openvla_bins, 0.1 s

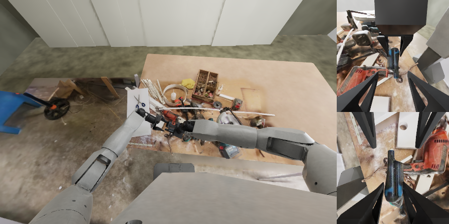R 50 154 836, -34 29 89, 36 -84 41, 42. L -29 112 832, 82 50 27, -37 83 -41, 68. Base. Camera 949, -1 -44 -90

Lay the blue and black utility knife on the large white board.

127 128 127 128 128 128 77 128 128 128 128 128 128 195 128 128 128
